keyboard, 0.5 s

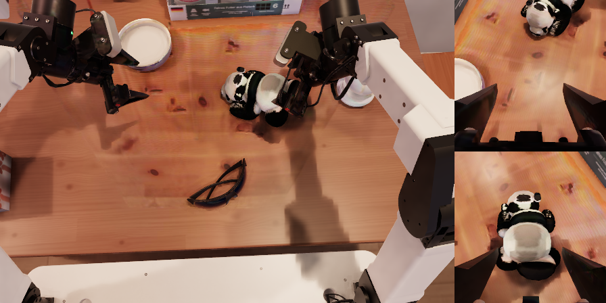R 110 698 376, -45 87 20, 41 0 91, 85. L -172 657 364, 63 75 19, 31 -1 -95, 72. Camera 789, -1 95 32, 100 1 0

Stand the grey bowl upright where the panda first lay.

R> d68 r32 s99 i6 e29 j7 L> d4 f57 w79 k2 q13 j5 x26
